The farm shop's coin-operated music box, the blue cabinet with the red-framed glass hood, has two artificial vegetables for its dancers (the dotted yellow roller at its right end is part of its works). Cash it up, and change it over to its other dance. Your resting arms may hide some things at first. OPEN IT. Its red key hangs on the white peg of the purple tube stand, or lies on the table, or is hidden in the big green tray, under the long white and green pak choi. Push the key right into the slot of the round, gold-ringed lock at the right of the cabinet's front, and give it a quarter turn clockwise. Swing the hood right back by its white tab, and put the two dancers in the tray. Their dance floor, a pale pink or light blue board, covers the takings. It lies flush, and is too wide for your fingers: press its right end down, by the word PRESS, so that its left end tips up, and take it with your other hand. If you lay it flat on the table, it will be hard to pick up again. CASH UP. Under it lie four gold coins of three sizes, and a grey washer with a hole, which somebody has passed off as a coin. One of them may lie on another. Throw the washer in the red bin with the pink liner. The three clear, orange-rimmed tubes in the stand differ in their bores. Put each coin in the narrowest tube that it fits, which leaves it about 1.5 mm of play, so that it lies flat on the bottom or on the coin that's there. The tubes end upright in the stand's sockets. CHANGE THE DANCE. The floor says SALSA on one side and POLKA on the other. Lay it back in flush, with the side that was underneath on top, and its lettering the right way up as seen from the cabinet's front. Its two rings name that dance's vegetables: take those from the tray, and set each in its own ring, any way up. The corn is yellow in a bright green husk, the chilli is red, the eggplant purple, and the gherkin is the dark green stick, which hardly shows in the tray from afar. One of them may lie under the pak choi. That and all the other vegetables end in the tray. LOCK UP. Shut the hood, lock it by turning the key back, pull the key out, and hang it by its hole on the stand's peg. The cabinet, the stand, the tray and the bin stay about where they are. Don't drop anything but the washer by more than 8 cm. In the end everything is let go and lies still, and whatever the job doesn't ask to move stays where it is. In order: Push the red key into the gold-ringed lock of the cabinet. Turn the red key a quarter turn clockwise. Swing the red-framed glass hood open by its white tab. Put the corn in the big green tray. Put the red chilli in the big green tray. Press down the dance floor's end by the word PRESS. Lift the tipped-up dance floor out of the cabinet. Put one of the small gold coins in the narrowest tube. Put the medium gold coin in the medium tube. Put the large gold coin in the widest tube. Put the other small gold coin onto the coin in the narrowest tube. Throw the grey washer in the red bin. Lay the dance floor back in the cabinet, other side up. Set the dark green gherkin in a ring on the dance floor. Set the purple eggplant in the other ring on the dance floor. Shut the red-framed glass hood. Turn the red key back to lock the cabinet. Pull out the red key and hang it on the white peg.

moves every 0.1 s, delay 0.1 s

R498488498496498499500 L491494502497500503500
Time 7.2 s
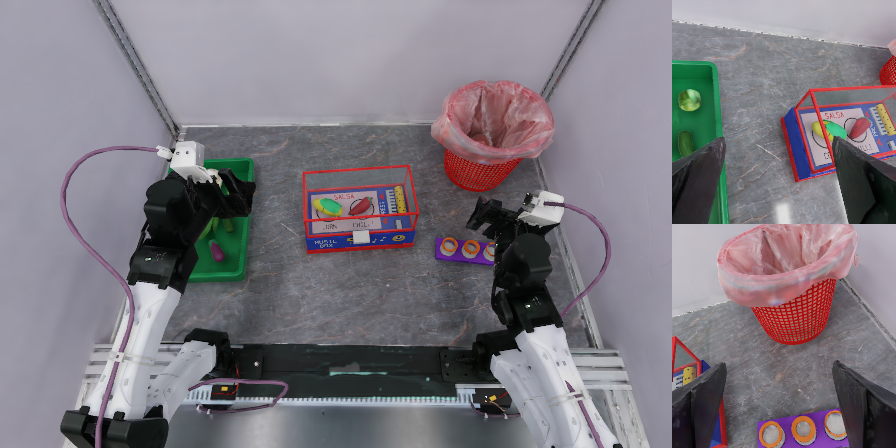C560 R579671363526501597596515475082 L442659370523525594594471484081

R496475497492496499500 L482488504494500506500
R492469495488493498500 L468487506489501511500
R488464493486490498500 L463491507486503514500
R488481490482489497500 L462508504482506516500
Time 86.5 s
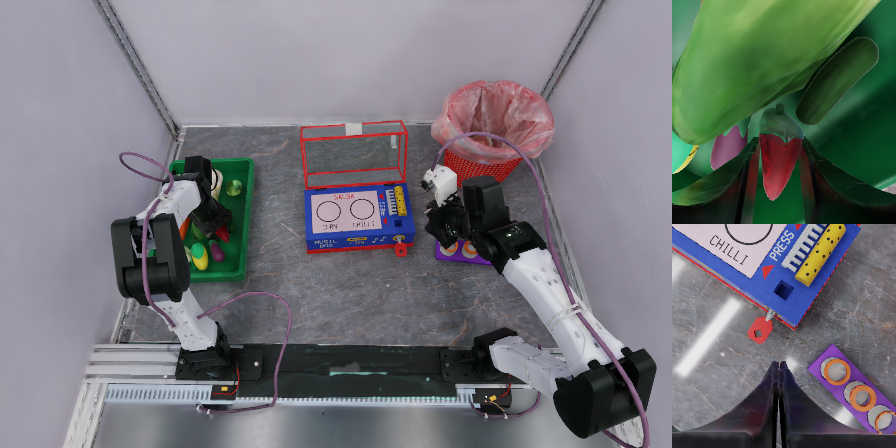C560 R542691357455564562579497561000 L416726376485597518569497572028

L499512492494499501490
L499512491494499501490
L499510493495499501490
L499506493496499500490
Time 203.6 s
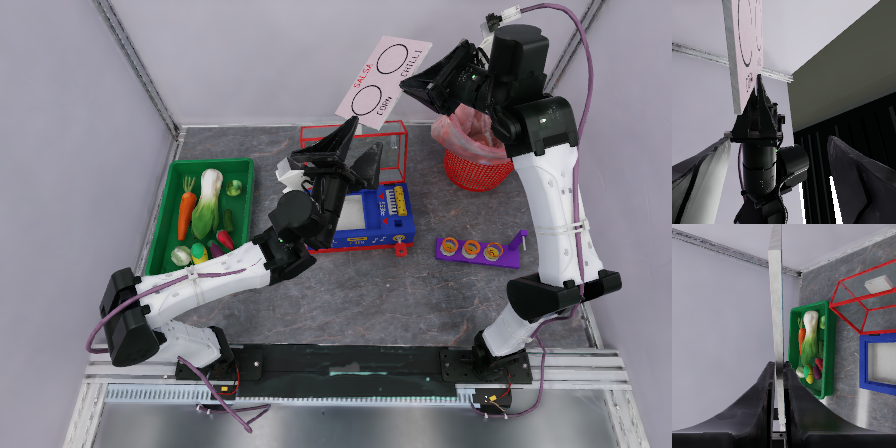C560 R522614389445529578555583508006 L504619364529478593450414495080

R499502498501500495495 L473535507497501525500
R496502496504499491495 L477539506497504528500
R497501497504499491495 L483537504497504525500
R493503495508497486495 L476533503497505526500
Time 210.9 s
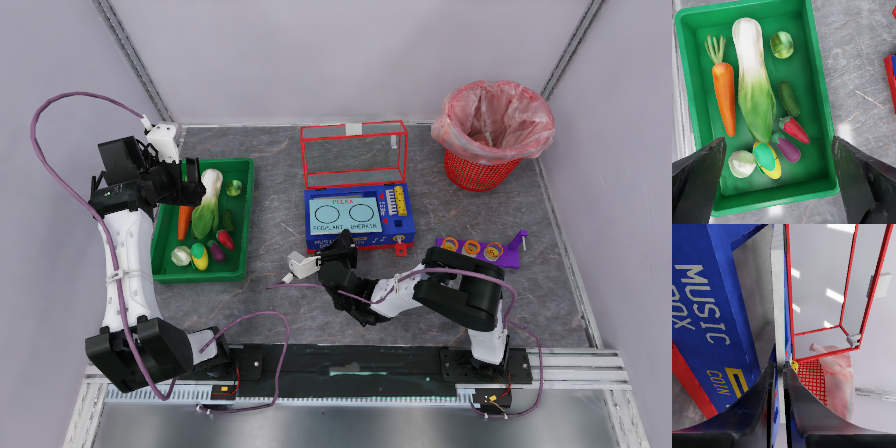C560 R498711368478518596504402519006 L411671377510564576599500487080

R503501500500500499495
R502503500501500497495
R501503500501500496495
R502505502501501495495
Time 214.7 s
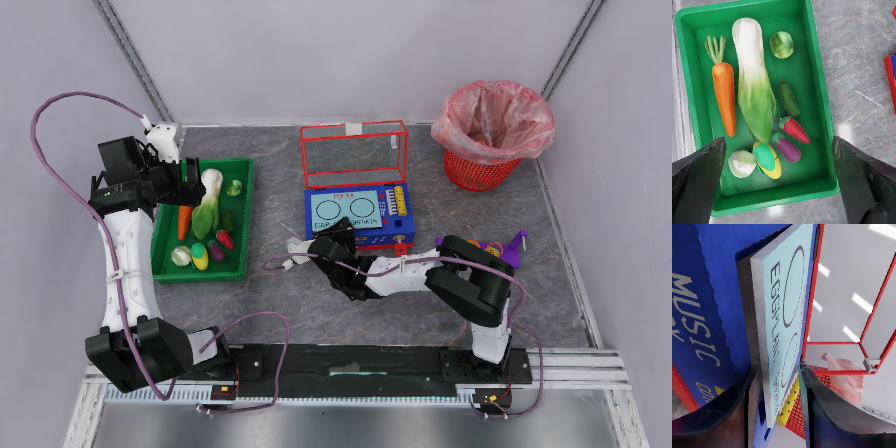C560 R498714375482542589493409541029 L411671377510564576599500487080

R499493502484500504505
R499492501484500504505
R500493501484500504506
R500495500483500504500
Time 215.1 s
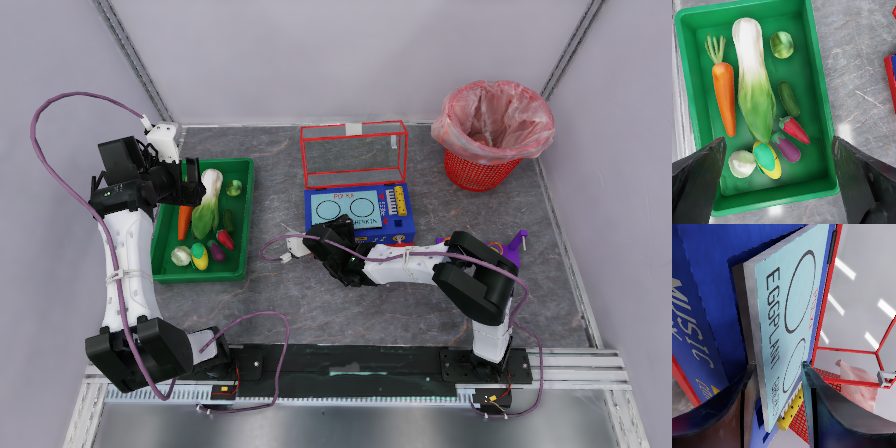C560 R498714375483554582492416554033 L411671377510564576599500487080

R500494499487500504500
R500494498492500504500
R499492494496500504500
R498491491497500504500
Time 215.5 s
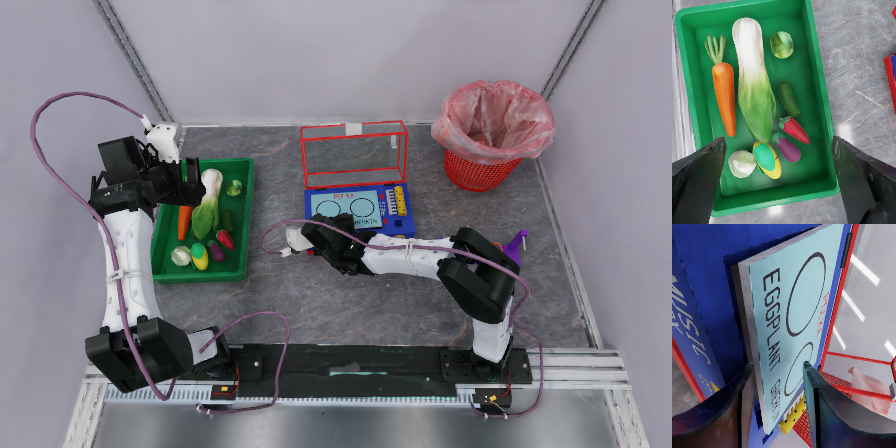C560 R498715375482561577492421560035 L411671377510564576599500487080

R499489488497500504500
R500489486497500504500
R501486484497500503500
R500485481498500503500
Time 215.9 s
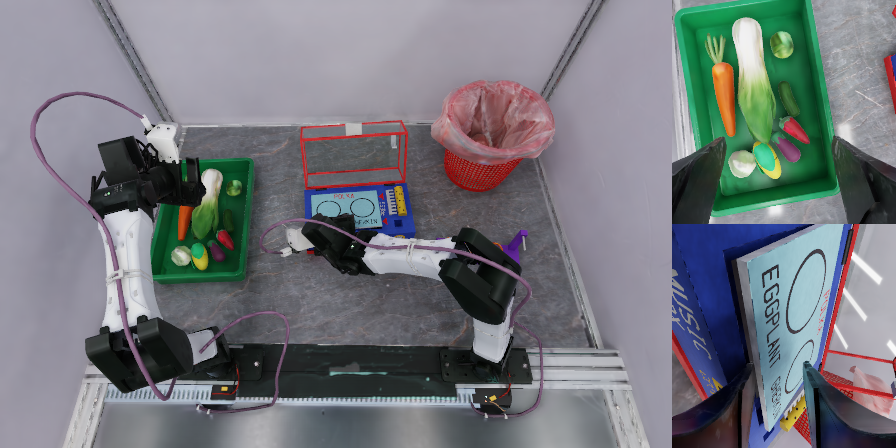C560 R499714374483562577493421561035 L411671377510564576599500487080

R499480476498500504500
R499476473499500504500
R500478478499500504500
R501480487500501504500
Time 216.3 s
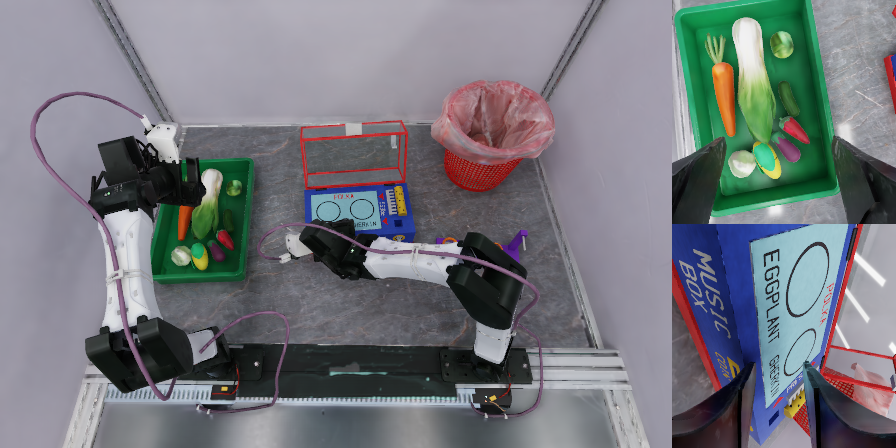C560 R498712369482564575491423563035 L411671377510564576599500487080

R503482495501502505500
R502484498502502505500
R500482499502502506500
R500482499503502506500
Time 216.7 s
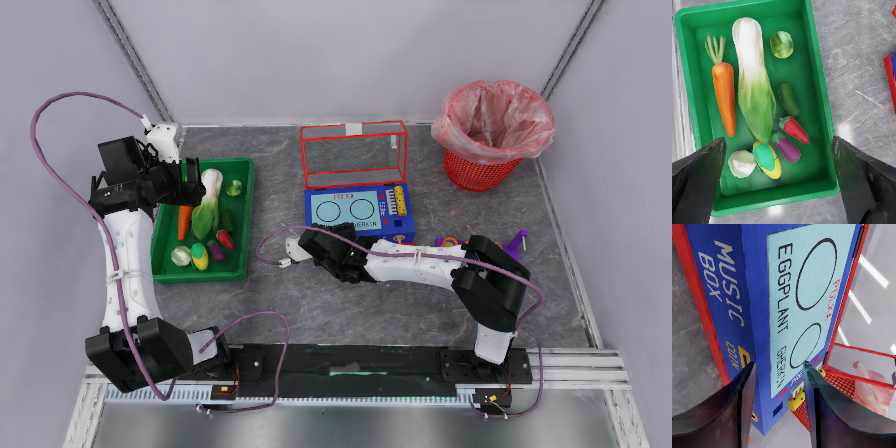C560 R499712367483565574491424564035 L411671377510564576599500487080

R500484500503502505500
R499488500502501504500
R499495500
hold
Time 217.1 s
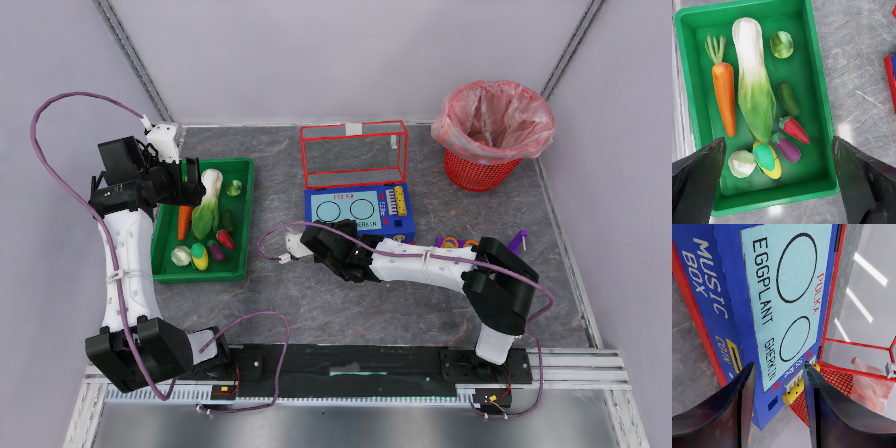C560 R499708367481563575495423563035 L411671377510564576599500487080

hold
hold
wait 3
R506490500498502503465 L502507502496499501460
R512479500497504507465 L504514504492498502460
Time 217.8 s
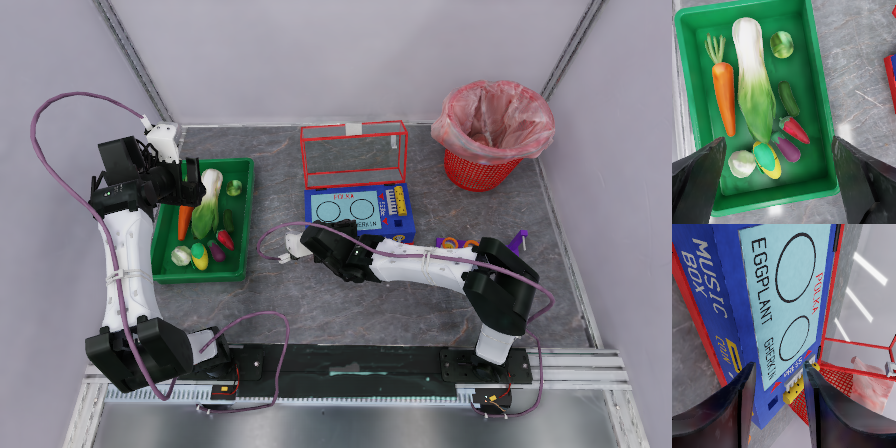C560 R499707366481562576496422563029 L411671377510564576599500487075

R521473498494507512478 L506526508485496503469
R527469496492509518500 L506535511480494504500
R533476496489511521500 L504537512478492505500
R536488494487511521500 L502536511478491506500
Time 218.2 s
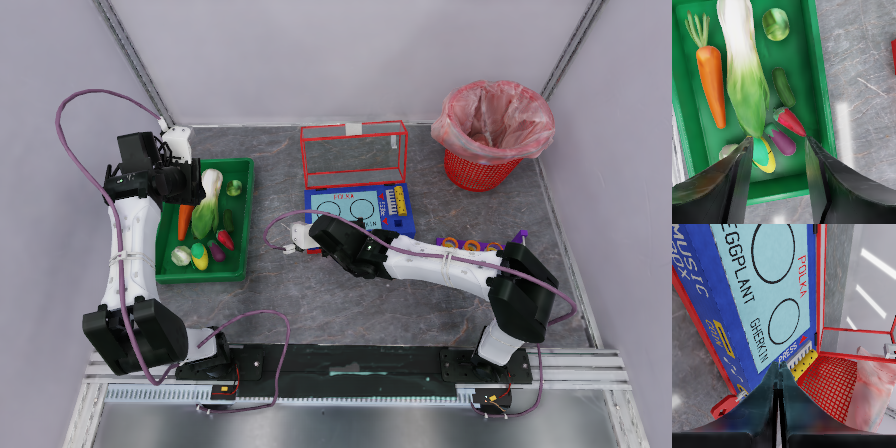C560 R503699365478561576509424564000 L414681379509575565599499487038

R536502491484510519500 L501535510478490507500
R535509489483509518500 L501534509478491507500
R533508489483509519500 L502535509478491507500
R532506488484509521500 L502536508477491507500
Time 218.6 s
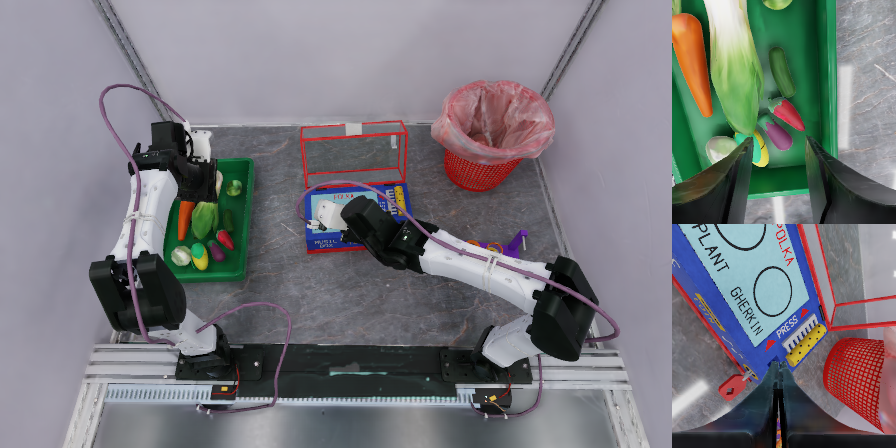C560 R514694364474563573532434568000 L416694383503589546600500492038

R529504488485508520500 L502538506479491507500
R525505488485507519500 L502540505481492507500
R519507490486505516500 L501535502485493507500
R521509489486506516500 L500533502489495506500
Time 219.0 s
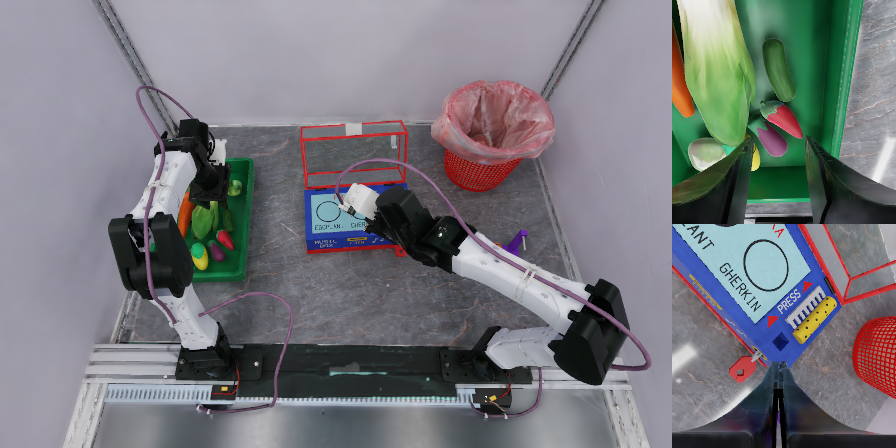C560 R523691362468563570554451569000 L418709385497597523600503498038

R524509488485506518500 L500530503493496505500
R528507487484507520500 L499519503497497504500
R527504488485507521500 L499512503499498504500
R516506488487504516500 L499506501499499504500
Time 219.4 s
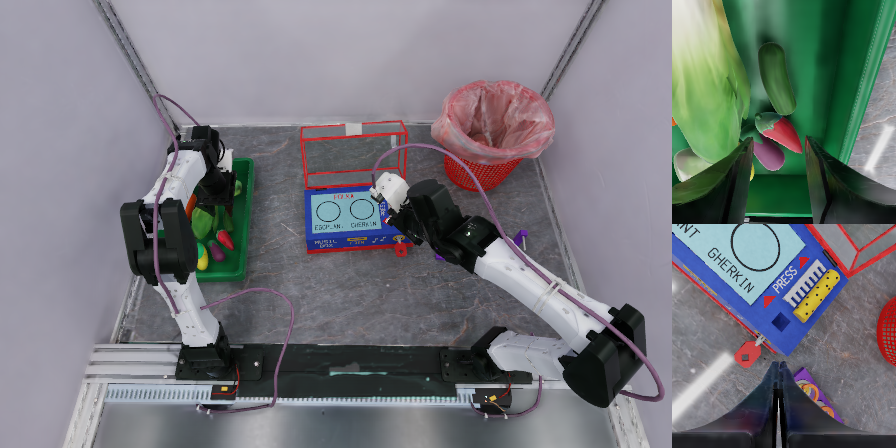C560 R533689361465563569569467565000 L418716386495598518600505500038

R510511487488501514500 L499504501499499504500
R507514488488500512500 L500504499499499504500
R510515490489501512500 L500504499498499503500
R510512492490501511500 L500503499498499503500
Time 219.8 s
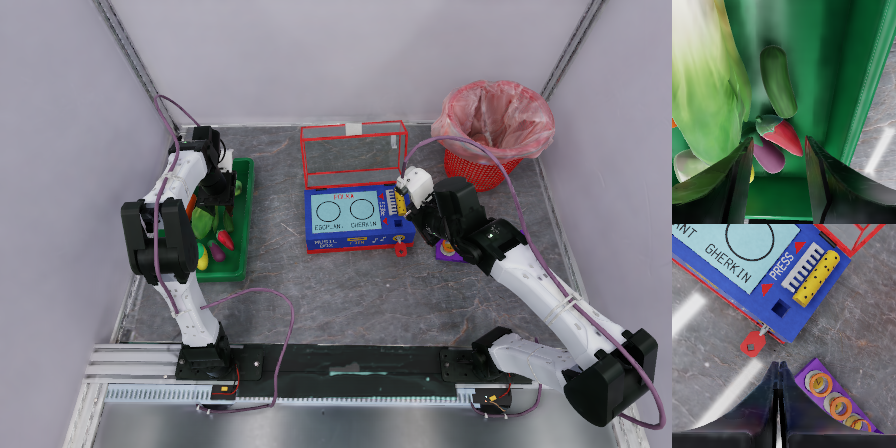C560 R537690359461564567575481563000 L418716386494598518600506501038

R504510492492500509500 L499503499
R503509492493499508500 L498501499
R503508492493499508500 L499498499
R505508493493500508500 L500497500
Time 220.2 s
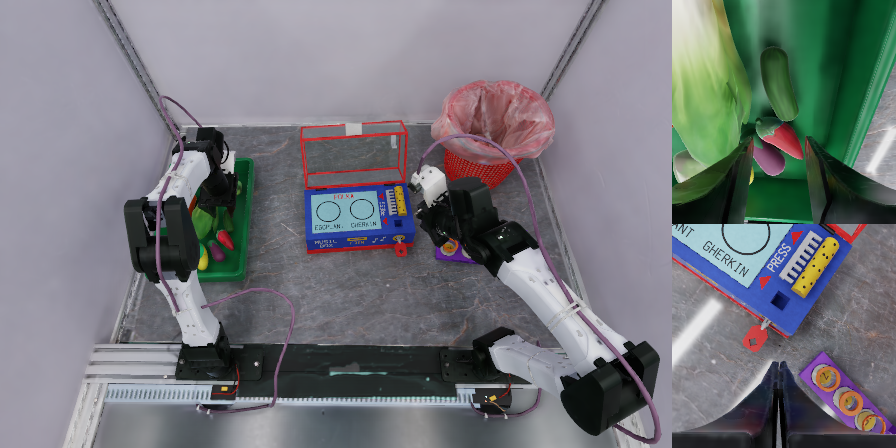C560 R540690358458563566578488561000 L418718386492598517600508501038

R506507493493500508500 L500498500
R502508493493499506500 L500498500
R500509493494498505500 L501498500
R497509494494497503500 L500498501
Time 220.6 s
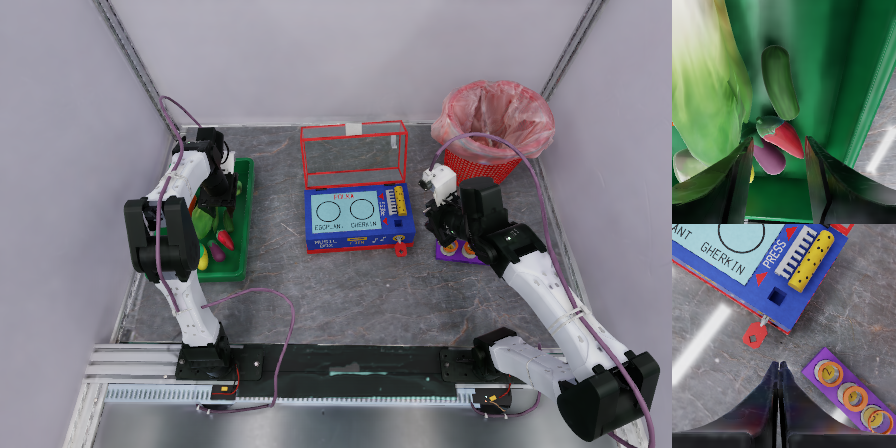C560 R542690358457562566580493559000 L418718386491598516600508502038

R498509494495497503500 L501498501
R498509495496497502500 L500497501
R498508496496497502500 L500498501
R499507496496498501500
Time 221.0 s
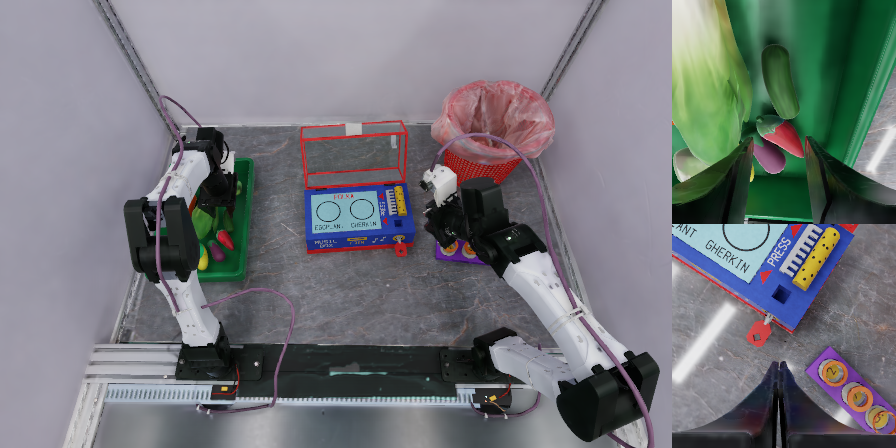C560 R541691357455563564580496560000 L418717386491598516600508502038

R499505498497498501500
R499504499
R499503500
R500503500
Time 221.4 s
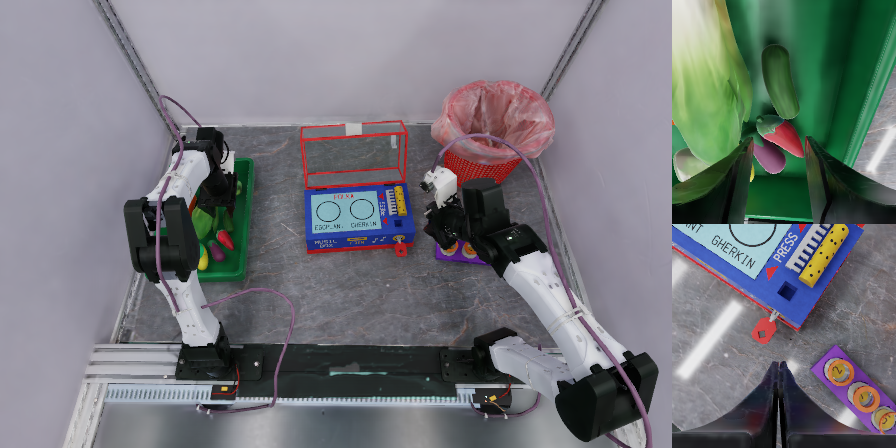C560 R541691356453563562579498561000 L418717386491598516600508502038

R500503501
hold
hold
hold
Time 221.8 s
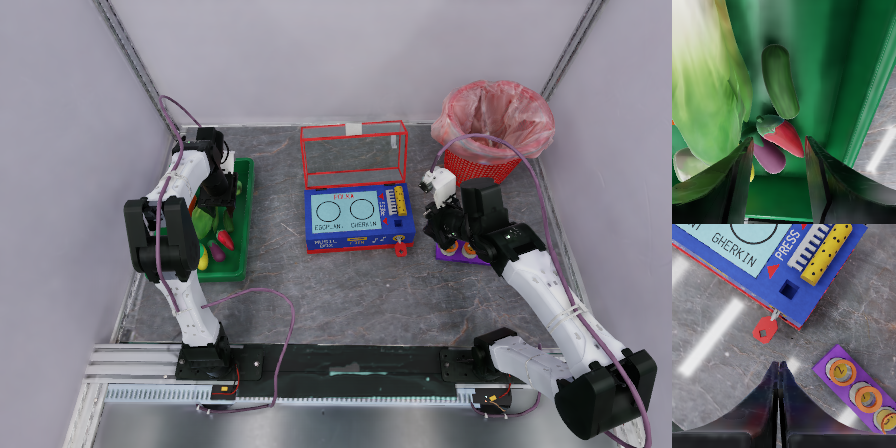C560 R541692356453564561579499561000 L418717386491598516600508502038

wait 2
L499488501505498499500
L498477502509495499500
L497470503515491499500
L497467504520487498500
L497485504522485497500
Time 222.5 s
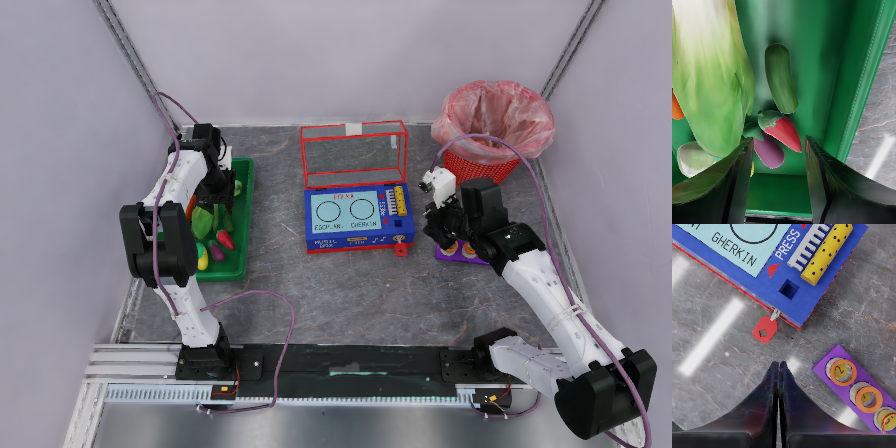C560 R541692356453564561579499561000 L418710387491596526600507506038

L496504505522484497500
L496513506516487497500
L496515510512490498500
L496509514510493499500
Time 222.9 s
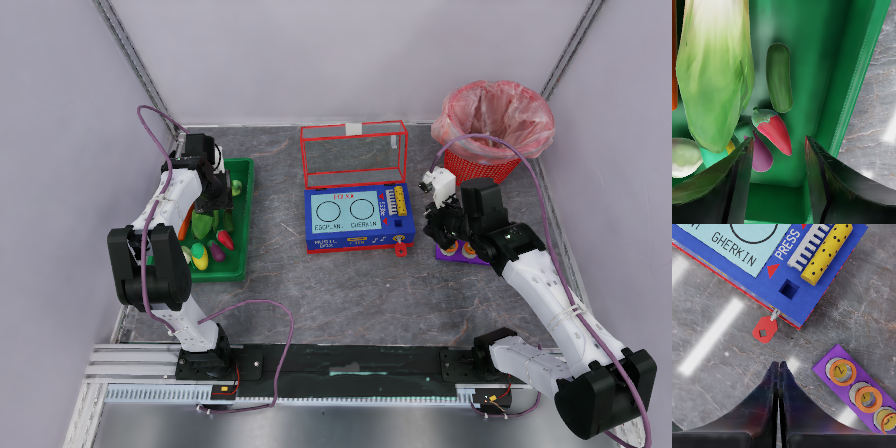C560 R541692356453564561579499562000 L419711385491592538598503517038

L495508512509494500500
L495510507507495500500
L495510505506496500500
L495509504505496500500
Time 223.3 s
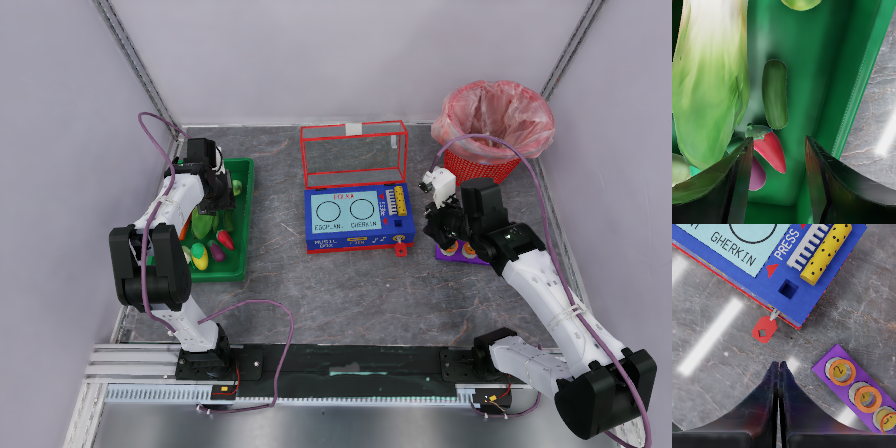C560 R541692356454564561579498561000 L419714387491590542598501520038

L494508504505496501500
L494505504505496501500
L494504502504496501500
L494501502503497501500
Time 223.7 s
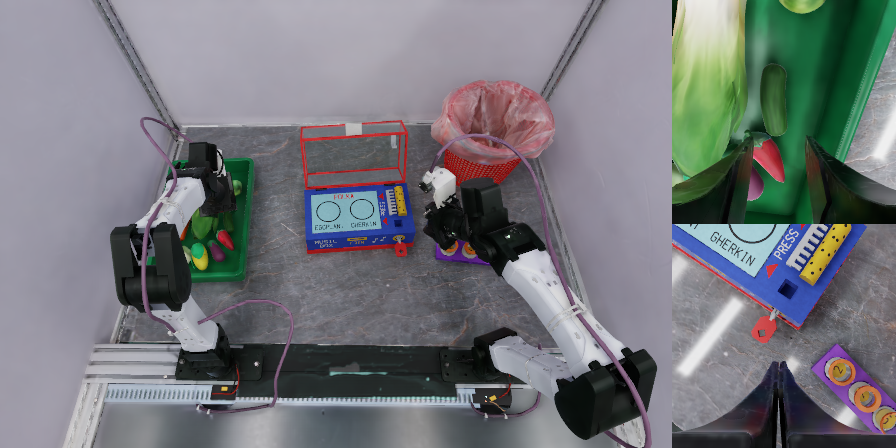C560 R541692356454564561579498561000 L419716387490590543598500521038

L494500502503497501500
L494500501503497501500
L494500501503497501500
L495500500502497501500
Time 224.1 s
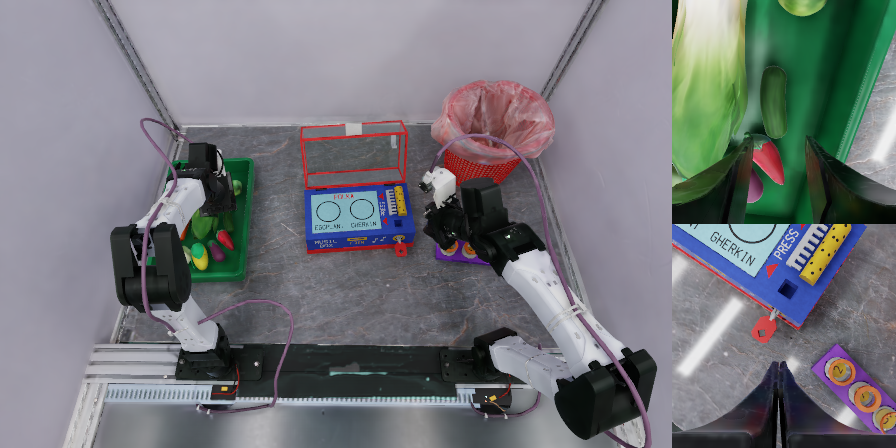C560 R541692356454564561579498561000 L418716388490589544598500522038

L496500501
L498500501
hold
hold
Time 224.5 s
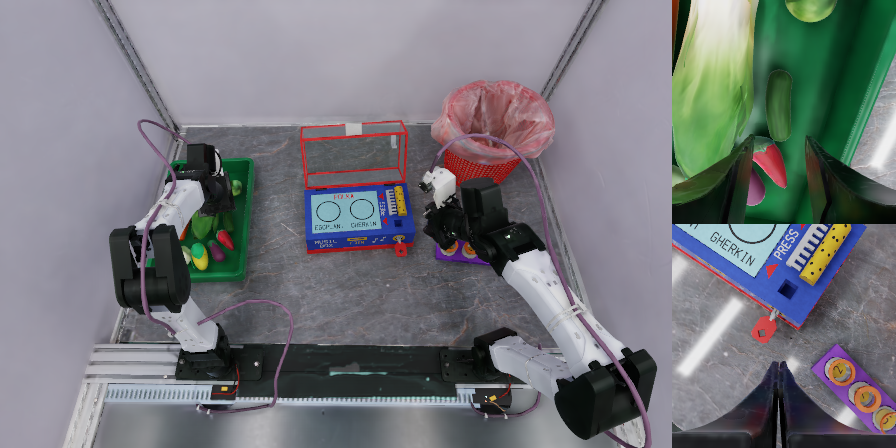C560 R541692356454564561579498561000 L417716388488588546597501524038

hold
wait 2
L501513499
L501523498
L501523498
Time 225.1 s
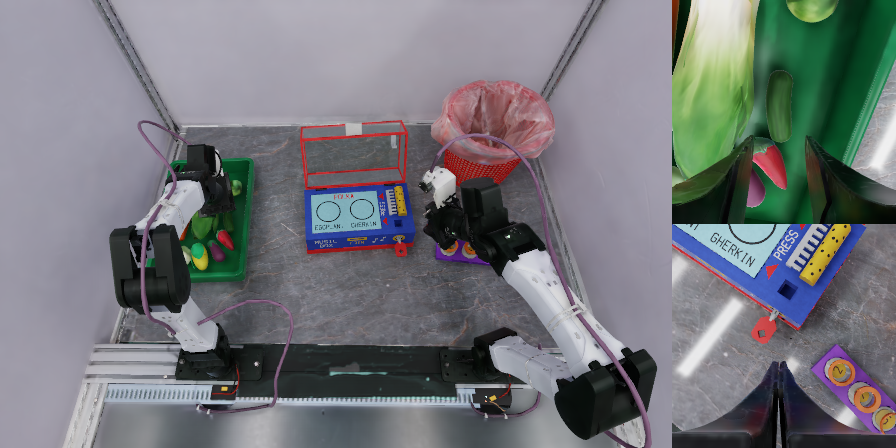C560 R541692356454564561579498561000 L417717388488588546597501524038

L500523501500501500500
L500521505
L500524504
L500525502
